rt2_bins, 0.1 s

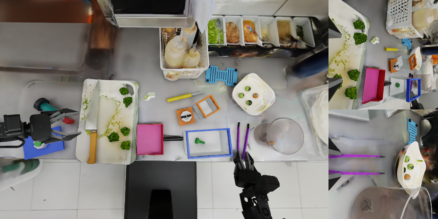R 198 -337 23, 81 -11 -57, -14 -99 0, 27. L 321 286 151, 18 -82 -54, -98 -22 0, 62. Camera 293 -6 707, 14 -1 -99, 0 -100 1

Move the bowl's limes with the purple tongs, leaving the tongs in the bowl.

0 128 128 129 128 128 128 194 128 123 128 127 128 127 105
